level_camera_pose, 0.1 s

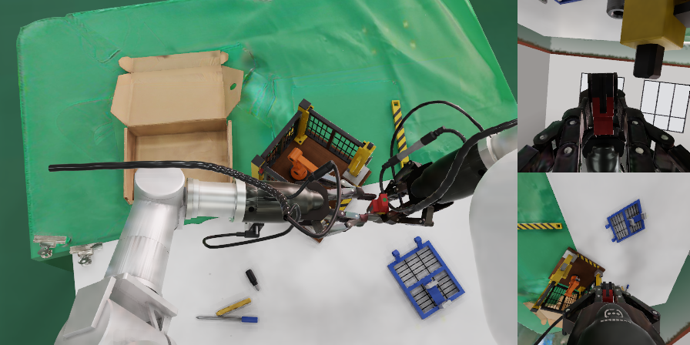R 222 789 199, -49 86 -12, 2 -13 -99, 23. L 199 765 202, 97 23 2, -4 11 99, 32. Camera 988, 0 94 33, 100 0 0
R555697300451586488502487401023 L550691300597523502496511599032

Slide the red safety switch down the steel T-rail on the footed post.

R556697300451586488502487401000 L549692300597524502495511599038
